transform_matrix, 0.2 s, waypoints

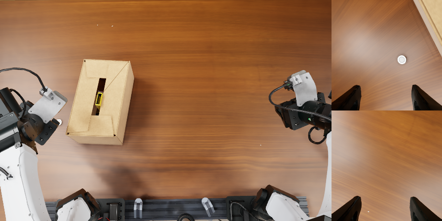R 269 -307 178, 46 18 -87, 35 -94 -1, 49. L 254 365 164, 48 12 -87, -53 -75 -39, 51. Camera 32 32 908, 30 -1 -95, -2 -100 0
right matrix: 0.813 0.351 0.464 0.269 0.299 -0.936 0.183 -0.307 0.499 -0.010 -0.867 0.178; gripper: 0.049
left matrix: 0.702 -0.527 0.478 0.254 -0.646 -0.754 0.118 0.365 0.298 -0.392 -0.870 0.164; gripper: 0.051

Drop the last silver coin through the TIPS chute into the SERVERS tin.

right matrix: 0.813 0.355 0.462 0.269 0.307 -0.935 0.178 -0.306 0.495 -0.003 -0.869 0.178; gripper: 0.050
left matrix: 0.690 -0.180 0.701 0.244 -0.136 -0.984 -0.119 0.383 0.711 -0.014 -0.703 0.085; gripper: 0.052
